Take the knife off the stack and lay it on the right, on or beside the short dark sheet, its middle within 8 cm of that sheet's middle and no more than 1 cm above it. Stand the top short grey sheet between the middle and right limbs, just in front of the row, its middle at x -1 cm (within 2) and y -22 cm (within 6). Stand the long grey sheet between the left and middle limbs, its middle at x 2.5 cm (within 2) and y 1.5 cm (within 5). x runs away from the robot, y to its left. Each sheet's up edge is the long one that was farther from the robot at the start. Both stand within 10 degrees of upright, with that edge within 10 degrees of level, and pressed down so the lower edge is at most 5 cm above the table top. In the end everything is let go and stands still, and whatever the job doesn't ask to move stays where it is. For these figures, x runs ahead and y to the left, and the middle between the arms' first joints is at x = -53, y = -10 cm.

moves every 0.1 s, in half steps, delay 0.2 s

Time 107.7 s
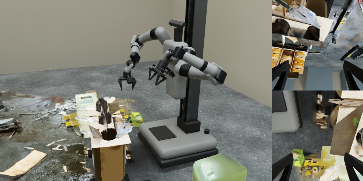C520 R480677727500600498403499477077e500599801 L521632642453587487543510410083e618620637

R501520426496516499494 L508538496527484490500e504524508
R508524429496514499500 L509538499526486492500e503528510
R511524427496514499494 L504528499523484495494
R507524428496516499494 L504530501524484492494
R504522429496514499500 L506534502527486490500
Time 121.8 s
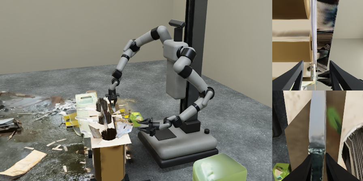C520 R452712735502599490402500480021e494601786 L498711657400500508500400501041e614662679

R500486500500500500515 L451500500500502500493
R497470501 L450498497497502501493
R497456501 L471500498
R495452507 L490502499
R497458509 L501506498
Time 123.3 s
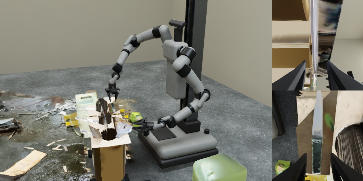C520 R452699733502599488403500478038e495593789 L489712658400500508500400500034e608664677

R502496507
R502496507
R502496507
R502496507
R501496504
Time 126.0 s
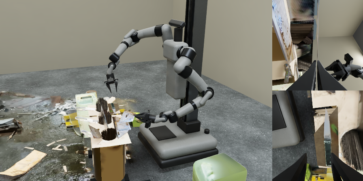C520 R456676723525595480403523492038e495584788 L491696671403477507522403496002e614662683

R515480452492514474500 L481458540502498530499
R505484463495510483500 L485470537503500522499
R509484457493508483500 L485468531503500522499e480506501
R513480452492514476500 L481460540502500530499e471510503
R505484462495510485500 L485468535501502522499
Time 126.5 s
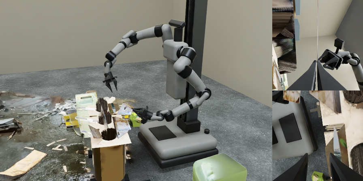C520 R459671712540588472409541500034e492586781 L488688681410456506543410493002e610665687

R510486459495508483500 L485470529501498522499
R513480452492514474500 L483458543502498530499
R506484460493510483500 L485468537503500522499
R509488463495508485500 L485470524501498520499e473506503
R510488465496510482500 L486468527501498522499e470506502
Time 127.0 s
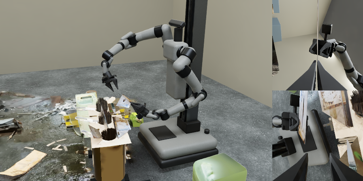C520 R461665703549579464416554504034e490588776 L484681691419441504558419490002e604666688

R507484462494510481500 L487470538503502522499
R508490473496506488500 L491478520501500515499
R506494479497506490500e495518490 L494486506500500506499
R503496480497506490500e495518490 L497492501
R503498480497504490500 L499494502
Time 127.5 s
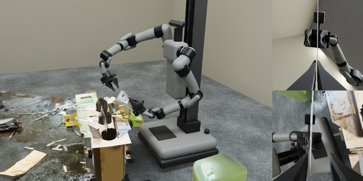C520 R463661695557570457425565508034e489589771 L483677696427432503568427489002e599668690

R503500484498504493500 L499494502
R500500487498504495500 L499494502
R500500489498504495500 L499494502
R502500488498504493500 L500494500
R502498488498504493500
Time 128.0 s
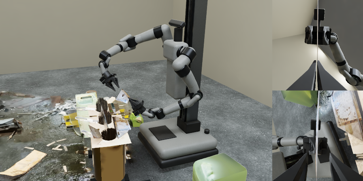C520 R464660693559567455428569509034e489591769 L483677696427431503568427489002e599668690

R501498485498504495500 Le498500489
R501500490 Le498500489
R499504496
R498504499 L501504496
R498504499 L501504496
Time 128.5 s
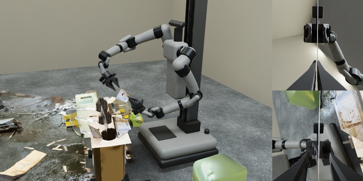C520 R465659691560564453431572509034e488592768 L482675697428431503569428489002e598668690

R498504499 L501504498
R498504499
hold
hold
hold
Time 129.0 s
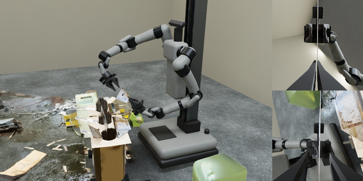C520 R465659691561564453431572509034e488592768 L482676696428431503569428489002e598668689

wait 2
R508512494500500500493
R515520488500500500493
R521522488
R519514490
R514508490500498500494
R513508492500498500494
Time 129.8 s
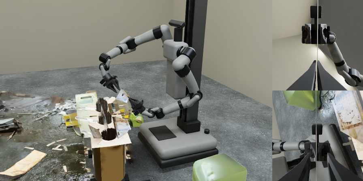C520 R467664689560564452431572510025e488595767 L482676696428431503569428489002e598668689

R514506490
R513506492
R513506492
R513506492
R512506491
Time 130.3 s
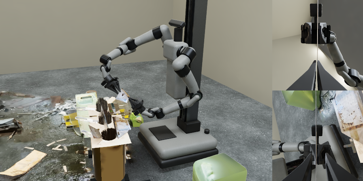C520 R469665687560564453431572510020e488596767 L482676696428431503569428489002e598668689

R508502494
R508498496
R505498498
R504498499
hold
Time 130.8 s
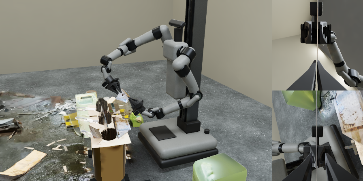C520 R470666687560564453431572510020e488597767 L482676696428431503569428489002e598668689

R503500499500500500480
R503500499500500500480
R502500501500500500493
hold
hold
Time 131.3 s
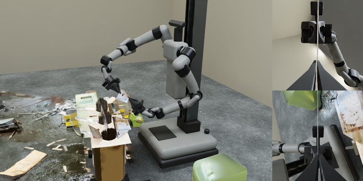C520 R470666686560564453431572510002e488597767 L482676696428431503569428490001e598668689

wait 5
L500500500500500500526
L500500500500500500526
L500500500500500500518
hold
hold
hold
